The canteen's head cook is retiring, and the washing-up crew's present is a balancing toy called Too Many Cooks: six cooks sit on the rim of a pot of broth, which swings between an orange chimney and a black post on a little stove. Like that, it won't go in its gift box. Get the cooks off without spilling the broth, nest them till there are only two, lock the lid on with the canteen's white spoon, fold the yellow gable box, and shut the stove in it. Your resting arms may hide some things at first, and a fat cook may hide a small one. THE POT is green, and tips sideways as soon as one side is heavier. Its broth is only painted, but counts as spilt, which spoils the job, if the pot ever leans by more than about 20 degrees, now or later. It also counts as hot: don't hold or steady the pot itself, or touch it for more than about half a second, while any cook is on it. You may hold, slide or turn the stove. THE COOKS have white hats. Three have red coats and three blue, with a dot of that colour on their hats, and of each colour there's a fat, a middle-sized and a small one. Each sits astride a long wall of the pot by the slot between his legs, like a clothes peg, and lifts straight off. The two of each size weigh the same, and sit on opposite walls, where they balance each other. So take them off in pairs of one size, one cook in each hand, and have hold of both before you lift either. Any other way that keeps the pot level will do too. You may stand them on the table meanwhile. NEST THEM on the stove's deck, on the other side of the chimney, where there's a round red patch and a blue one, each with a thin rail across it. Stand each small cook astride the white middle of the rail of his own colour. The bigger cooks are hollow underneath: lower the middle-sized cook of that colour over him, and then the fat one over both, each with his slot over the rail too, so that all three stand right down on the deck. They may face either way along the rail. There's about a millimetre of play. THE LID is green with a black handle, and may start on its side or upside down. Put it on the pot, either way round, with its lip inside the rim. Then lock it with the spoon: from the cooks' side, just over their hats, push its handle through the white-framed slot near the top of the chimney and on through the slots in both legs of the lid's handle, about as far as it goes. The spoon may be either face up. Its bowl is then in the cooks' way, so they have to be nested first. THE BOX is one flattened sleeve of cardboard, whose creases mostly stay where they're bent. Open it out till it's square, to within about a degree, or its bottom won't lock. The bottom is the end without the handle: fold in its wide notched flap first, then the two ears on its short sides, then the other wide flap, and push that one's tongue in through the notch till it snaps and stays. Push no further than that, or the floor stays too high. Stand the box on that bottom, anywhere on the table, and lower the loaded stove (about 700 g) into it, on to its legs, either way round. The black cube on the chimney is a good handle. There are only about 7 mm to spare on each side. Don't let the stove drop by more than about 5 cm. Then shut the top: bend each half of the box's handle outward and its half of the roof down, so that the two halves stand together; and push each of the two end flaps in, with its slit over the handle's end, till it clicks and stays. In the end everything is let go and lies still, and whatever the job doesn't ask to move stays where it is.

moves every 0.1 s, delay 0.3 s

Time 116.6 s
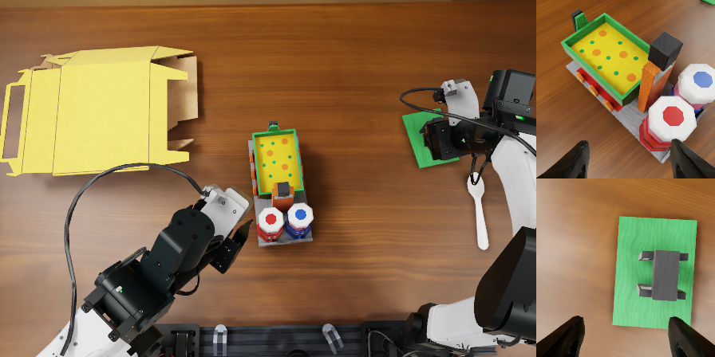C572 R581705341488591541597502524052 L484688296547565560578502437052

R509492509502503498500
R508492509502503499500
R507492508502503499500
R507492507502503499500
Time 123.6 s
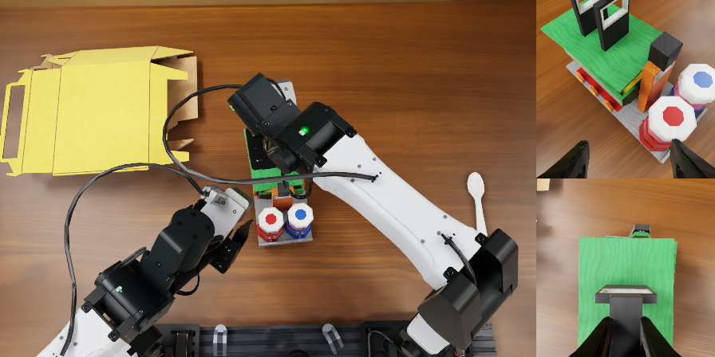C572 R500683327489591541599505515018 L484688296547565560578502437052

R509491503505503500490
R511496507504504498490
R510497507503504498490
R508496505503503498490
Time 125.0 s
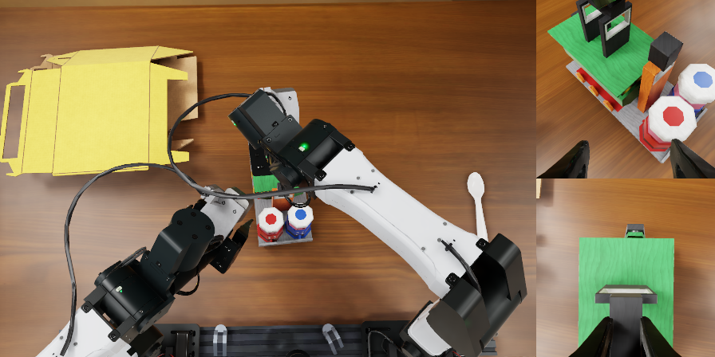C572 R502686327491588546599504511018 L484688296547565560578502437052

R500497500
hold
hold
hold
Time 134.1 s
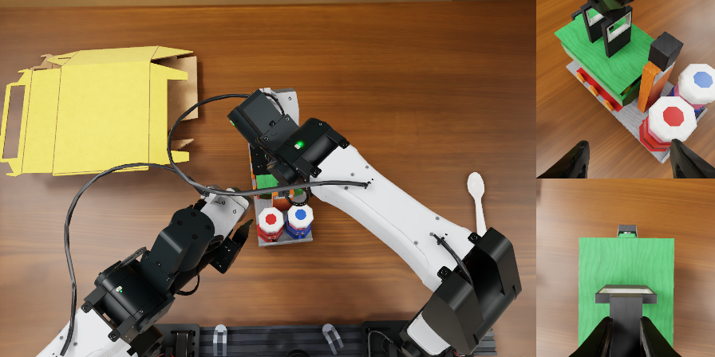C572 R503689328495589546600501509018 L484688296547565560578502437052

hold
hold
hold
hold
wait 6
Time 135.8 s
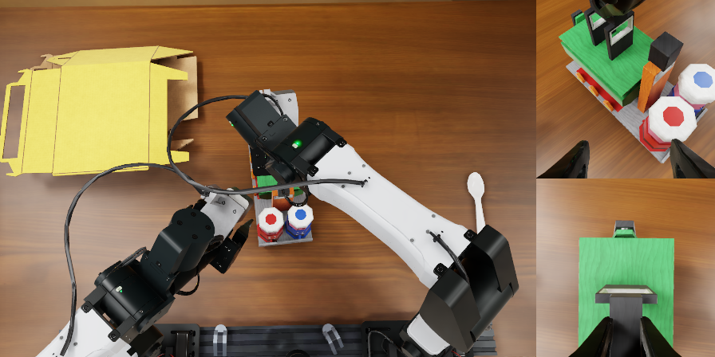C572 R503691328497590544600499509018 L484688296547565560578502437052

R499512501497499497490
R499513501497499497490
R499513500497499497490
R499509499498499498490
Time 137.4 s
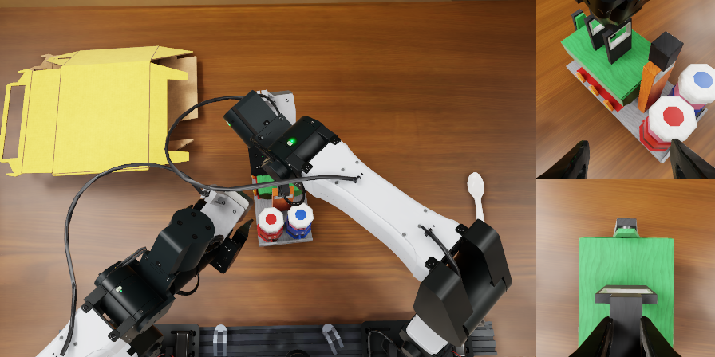C572 R503692328498590543600498509018 L484688296547565560578502437052

R500493500
R499492500
R498492499
R499479499
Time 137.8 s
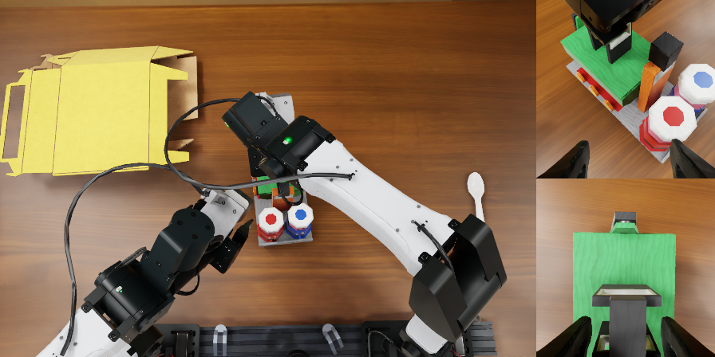C572 R503694328500591541600496509044 L484688296547565560578502437052

R501466500
R515457504502500503500
R530455507502500505500
R551465505500501505500
R561468505501501506500
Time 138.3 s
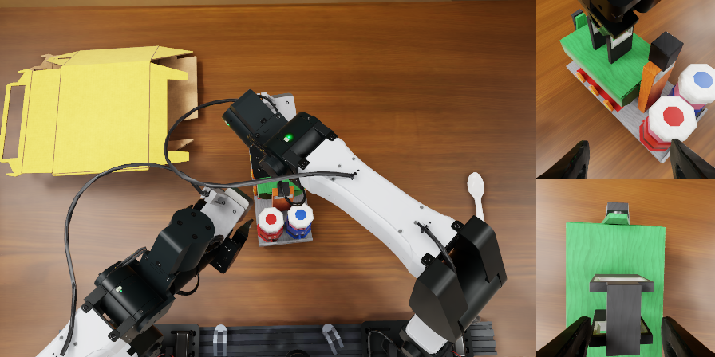C572 R505690327502592539599494510044 L484688296547565560578502437052

R565482497500499505505
R565496491497498503505
R562506487496497502500
R560508488497496503500
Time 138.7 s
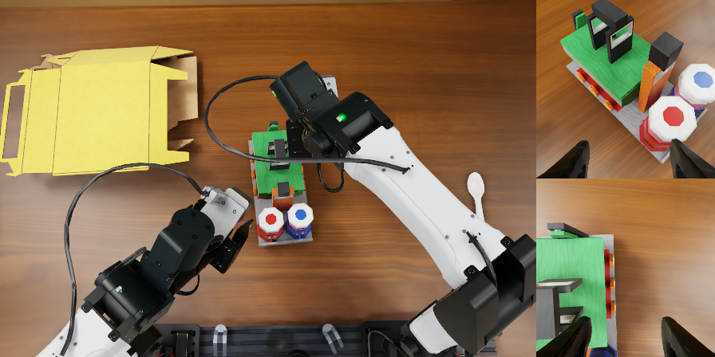C572 R522684330502593537600496504045 L484688296547565560578502437052

R559509487497496503500
R559508487498495503500
R558509488498495503505
R557509488498495503505
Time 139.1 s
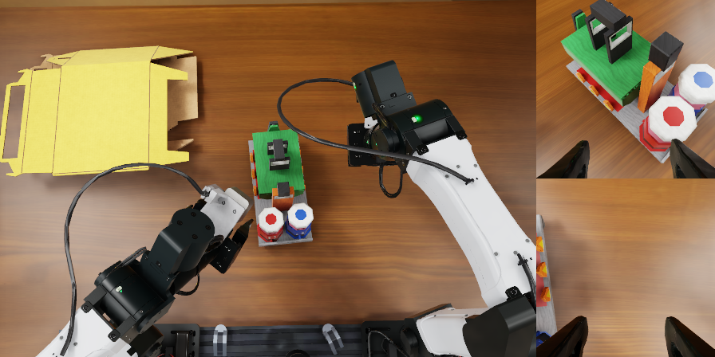C572 R549689326504595530600496500048 L484688296547565560578502437052

R557509489499494503500
R557510489499494503500
R557510490499494502500
R557512491499494502500
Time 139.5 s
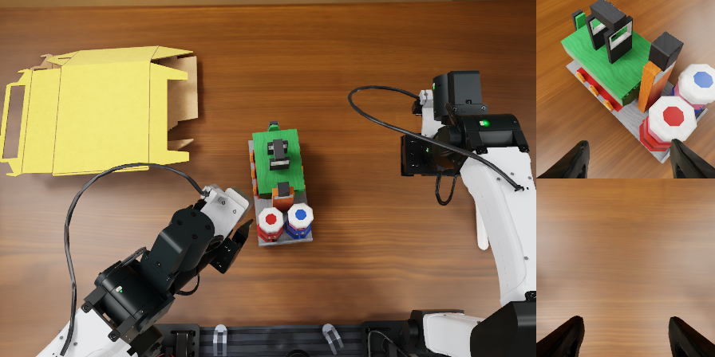C572 R572694322504597523600497496053 L484688296547565560578502437052

R553521493498494502506
R549527495498494502506
R535531498498494502500
R524534498498494503500
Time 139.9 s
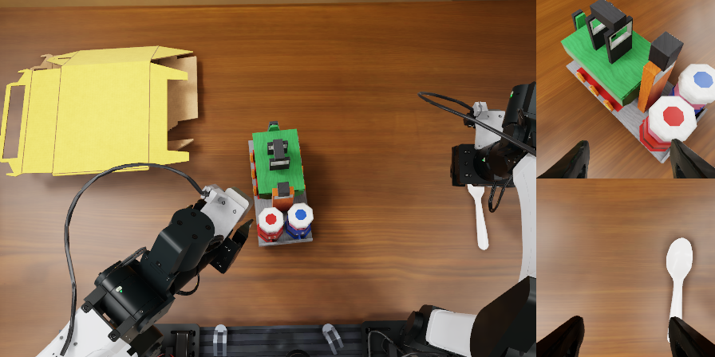C572 R591698318503598519600498494054 L484688296547565560578502437052

R512527499499495503500
R508520499500497502500
R504511501501498502500
R502507501
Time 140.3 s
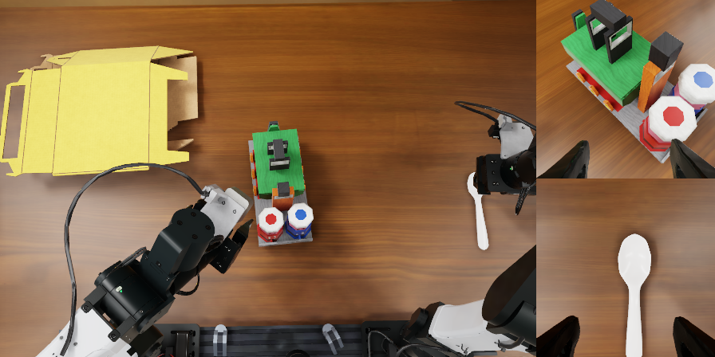C572 R605709317502599515600498496058 L484688296547565560578502437052

R500504501
hold
hold
hold
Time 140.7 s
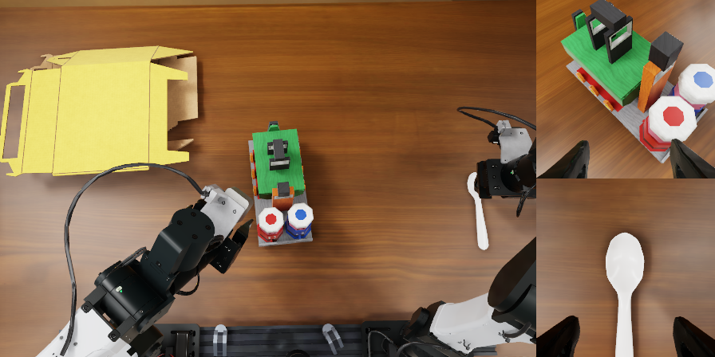C572 R607714317502599513600499498058 L484688296547565560578502437052

hold
hold
R498499501
hold
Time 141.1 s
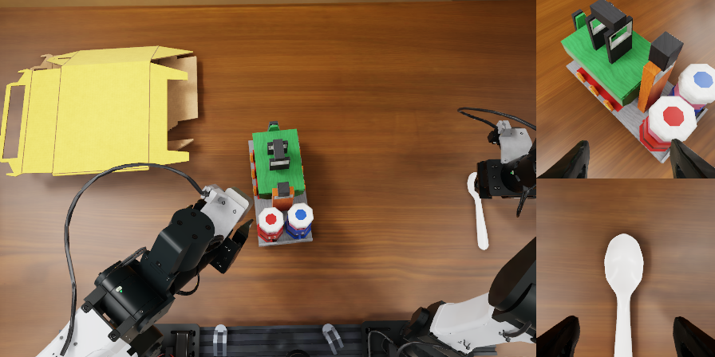C572 R607714317501599514600499498058 L484688296547565560578502437052

hold
R501498500
R501498500
R501498500
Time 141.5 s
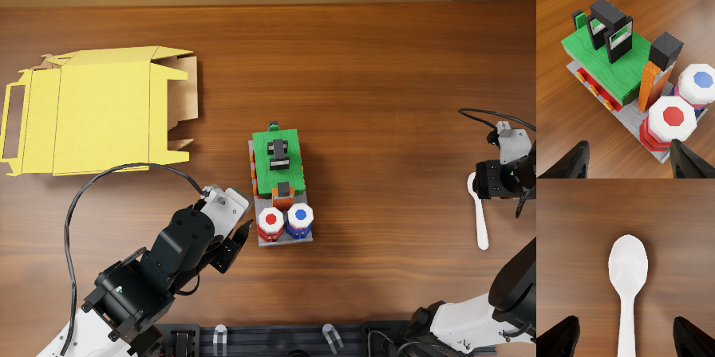C572 R606715317499599515600501498058 L484688296547565560578502437052

R500498500
R500498500
R500498500
R501498500
R501498501
R500498501
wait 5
R498511507500499500500
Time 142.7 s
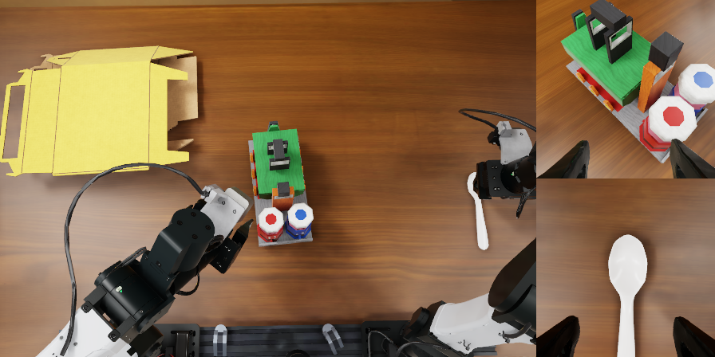C572 R606714317500599515600501498058 L484688296547565560578502437052

R495520512500498500500
R493526510
R490532505495498502500
R493530502495500502500
R495527501495501502500
R496521499495501502500
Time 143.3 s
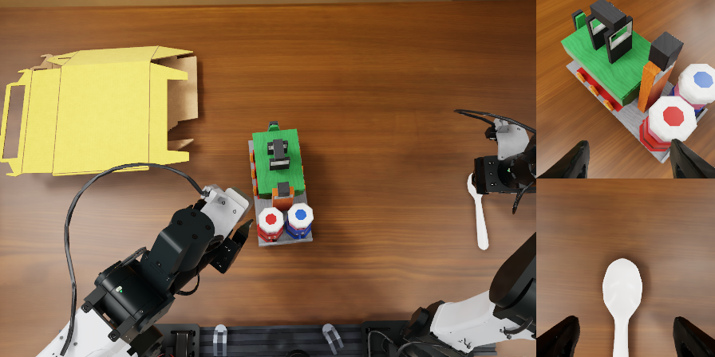C572 R607718322501598519600498501058 L484688296547565560578502437052

R496520497496501502490
R496519497496501501490
R495520496496501502495
R495519495496501502500
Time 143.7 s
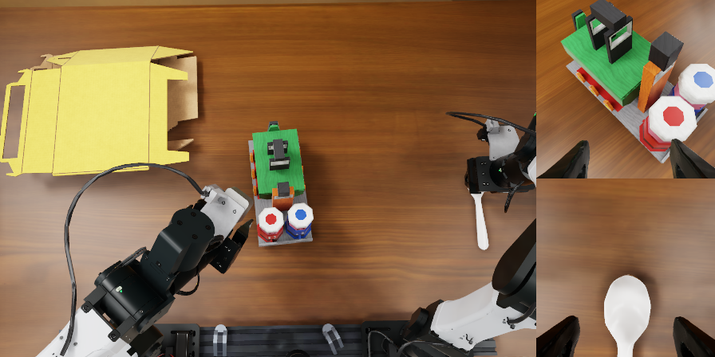C572 R606722323501598518600499501056 L484688296547565560578502437052

R498516494496502502500
R501513493496503502500
R503512493496503502500
R501512494496502502500
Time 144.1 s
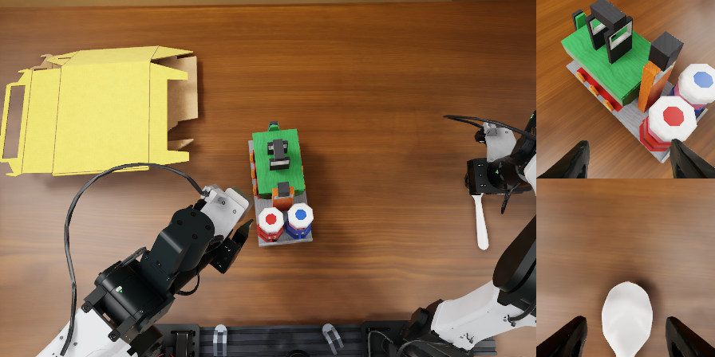C572 R606725323501598519600499501049 L484688296547565560578502437052

R500511494496502502500
R500511495496502502500
R500511495496502502500
R500511495496502502500
R500508496497502501500
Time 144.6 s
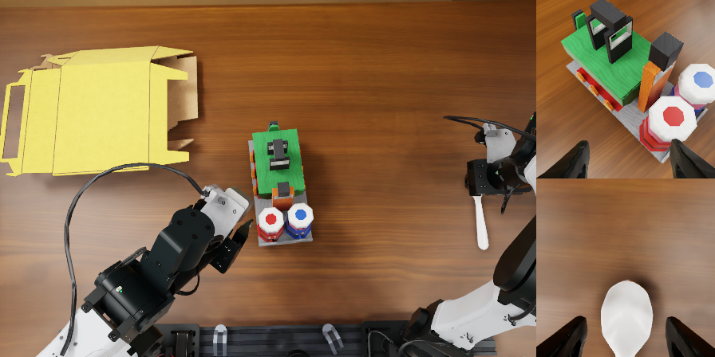C572 R606725323501598518600499501049 L484688296547565560578502437052

R500503498
R500501498
hold
hold
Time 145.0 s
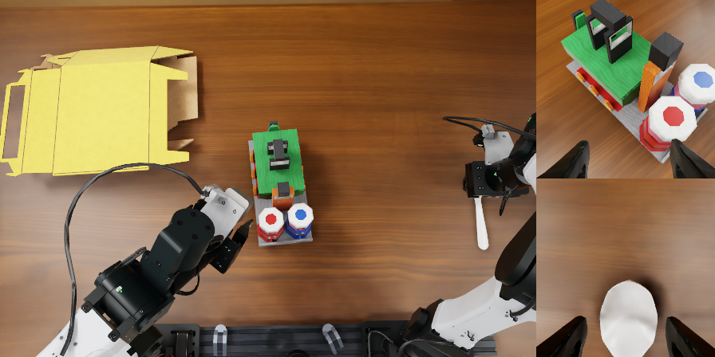C572 R606728322500599516600500499049 L484688296547565560578502437052

hold
R500501499500500500495
R500501499500500500495
R500501499500500500495
R500501499500500500495
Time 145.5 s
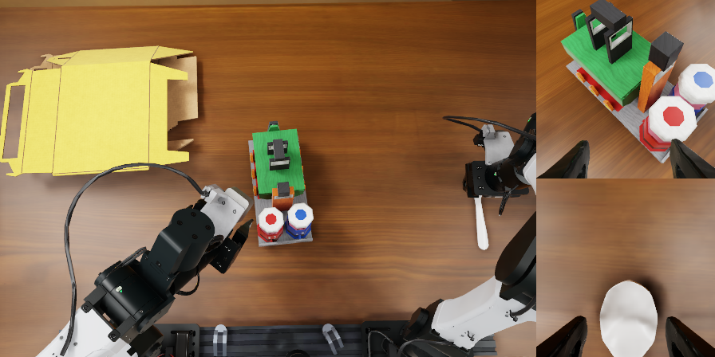C572 R606728322500599516600501499047 L484688296547565560578502437052

R500500500500500500495
R500500500500500500495
R500500500500500500495
R500500500500500500495
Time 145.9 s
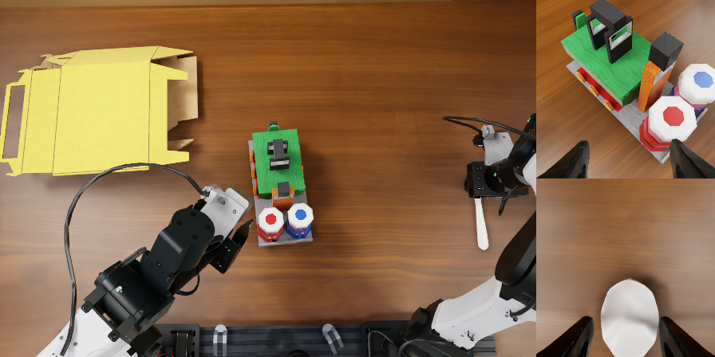C572 R606728322499599515600501499040 L484688296547565560578502437052

R500500500500500500495
R500500500500500500495
R500500500500500500495
R500500500500500500495
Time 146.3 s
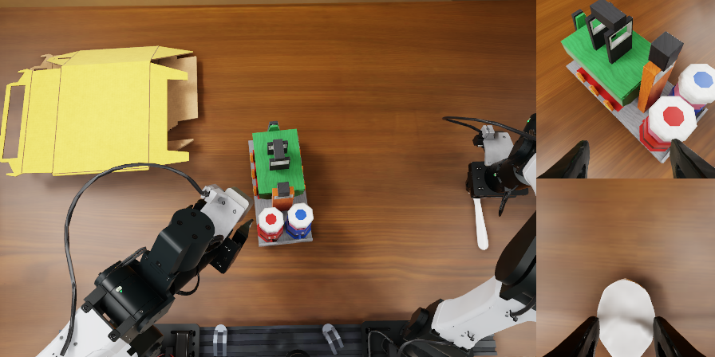C572 R606728322499599515600501499034 L484688296547565560578502437052

R500500500500500500495
hold
hold
hold
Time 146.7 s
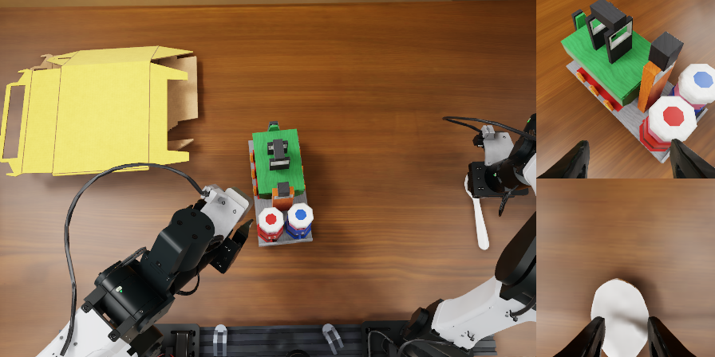C572 R606728322499599515600501499026 L484688296547565560578502437052

hold
R501493501501500499500
R501486502502500499500
R501485503502498499511
R501484505503496498511
R502484507505494497522
R501483508505492497517
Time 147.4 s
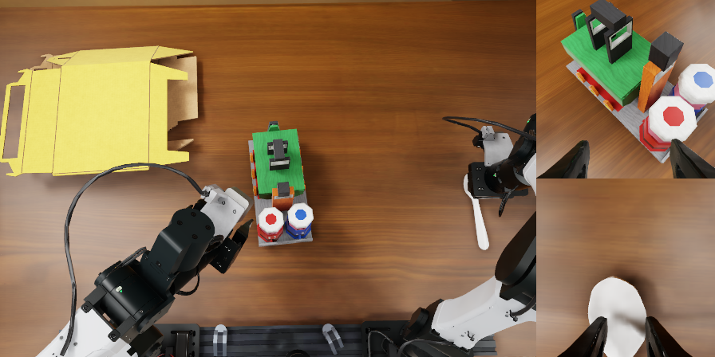C572 R606728321499599514600501499028 L484688296547565560578502437052

R501484507505493497508
R501486507504495497500
R501490506503496498500
R500494505502497498500
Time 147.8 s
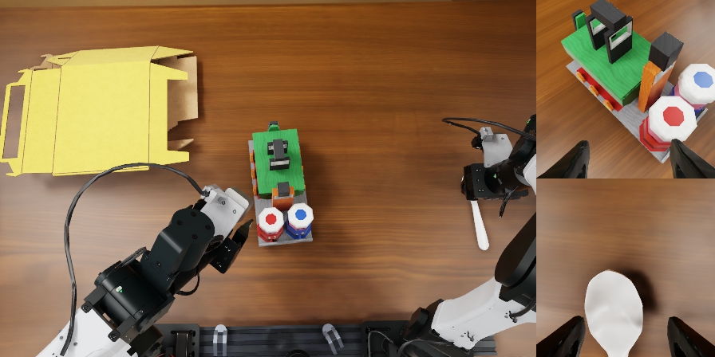C572 R605727320498599514600501502051 L484688296547565560578502437052

R500496505502497499500
R500498503501497499500
R500500503501497499500
R499502503501497499500
R499504503501497499500
R499506502501497500500
R499504502
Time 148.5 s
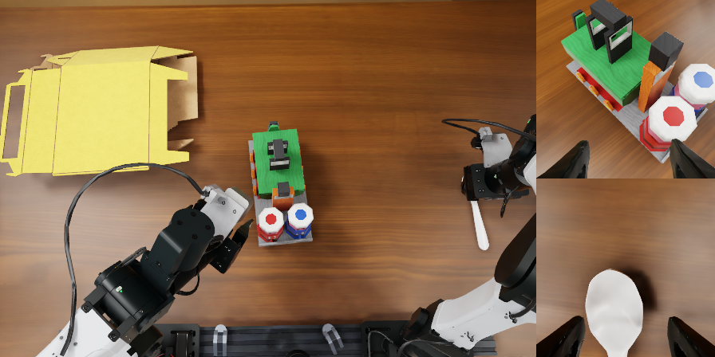C572 R605727321499599514600501503051 L484688296547565560578502437052

R499502502
R499500502
R499500502
R499500502
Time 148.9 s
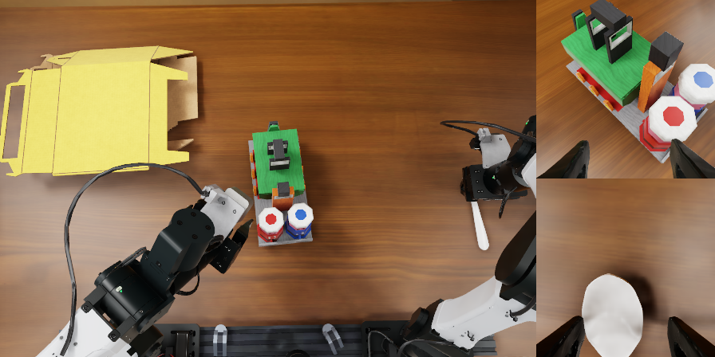C572 R605729320499599514600501504051 L484688296547565560578502437052

R499500503
R499500502
R499500502
hold
hold
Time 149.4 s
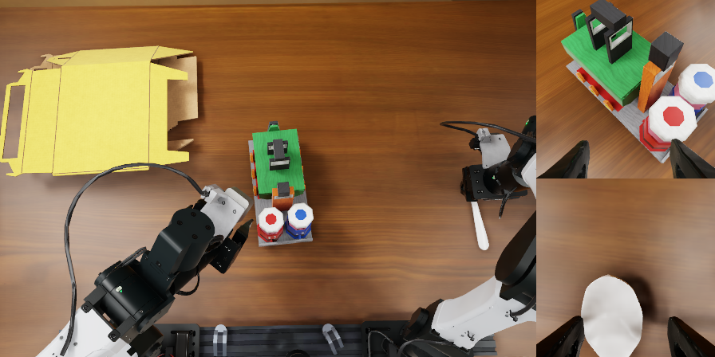C572 R605729321499599515600500505052 L484688296547565560578502437052

hold
hold
R497499501500499500500
R495499502500498500500
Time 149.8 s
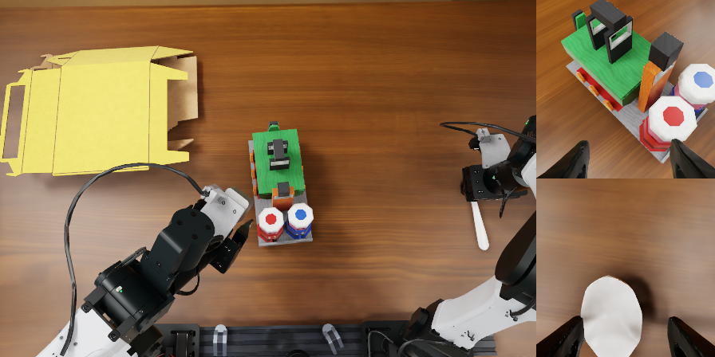C572 R605729321499599515600500506052 L484688296547565560578502437052

R494499502500497500500
R493499502501497500500
R494499501
R496499500
R497497501
R497497502
R497497502
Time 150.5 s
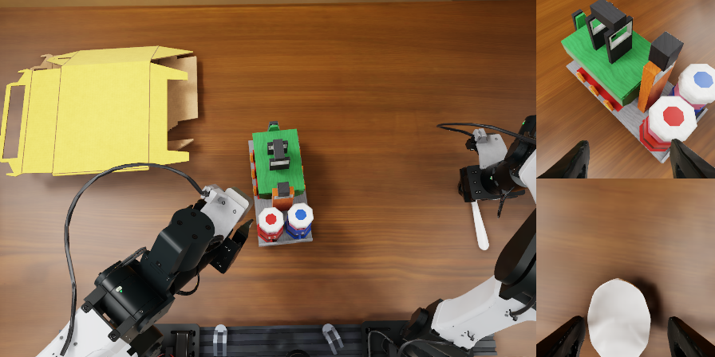C572 R604729321498599514600500508052 L484688296547565560578502437052

R498497502
R499497501
R499497501
R499497501
R500497501
